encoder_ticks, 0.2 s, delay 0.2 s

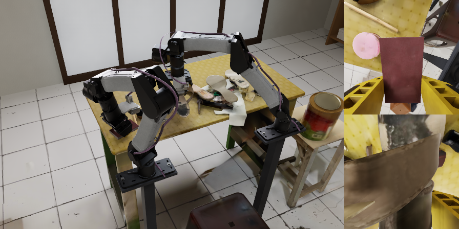R joints 49 135 131 -86 7 -117, 315 31 100, 9 -9 -99, 25 97 -6, 62. L joints 25 68 46 -68 14 95, 170 337 86, 9 -22 -97, -94 -35 -1, 54. Camera -729 521 874, 72 -32 -62, -40 -92 0
2603,3589,3538,1071,2129,720,62,2334,2826,2572,1270,2208,3134,54

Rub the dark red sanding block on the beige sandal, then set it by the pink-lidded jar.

2599,3609,3549,1067,2145,716,22,2331,2821,2570,1262,2215,3131,13
